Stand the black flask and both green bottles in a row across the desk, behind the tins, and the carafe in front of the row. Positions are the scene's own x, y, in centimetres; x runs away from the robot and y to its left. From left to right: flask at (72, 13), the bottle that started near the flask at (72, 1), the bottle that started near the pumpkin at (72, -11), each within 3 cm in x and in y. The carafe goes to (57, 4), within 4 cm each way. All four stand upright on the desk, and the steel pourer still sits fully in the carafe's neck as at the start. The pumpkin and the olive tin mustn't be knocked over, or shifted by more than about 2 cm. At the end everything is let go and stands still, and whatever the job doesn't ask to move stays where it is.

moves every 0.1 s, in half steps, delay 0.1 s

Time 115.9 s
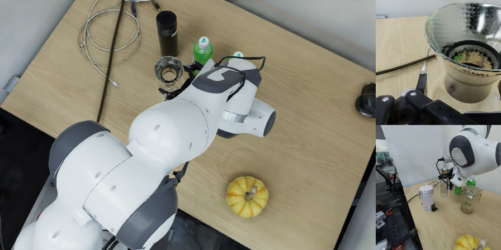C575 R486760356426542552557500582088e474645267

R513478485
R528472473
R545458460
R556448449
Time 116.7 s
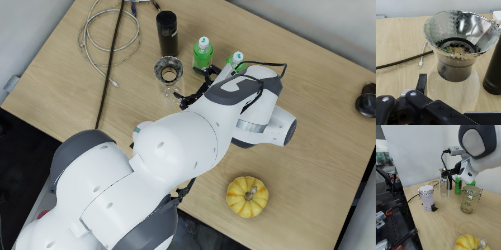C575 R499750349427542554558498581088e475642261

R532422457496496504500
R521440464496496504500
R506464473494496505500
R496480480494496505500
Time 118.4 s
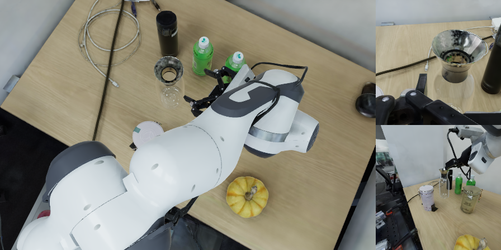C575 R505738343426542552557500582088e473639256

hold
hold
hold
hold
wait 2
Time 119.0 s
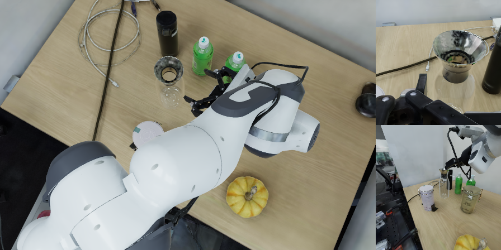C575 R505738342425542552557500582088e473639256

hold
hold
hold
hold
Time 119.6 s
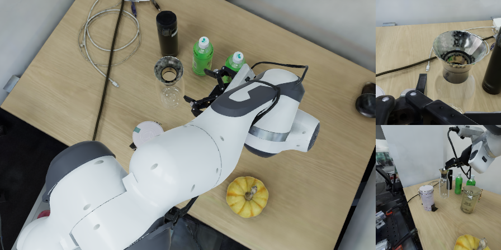C575 R505738342425542551557500582088e473639256

done
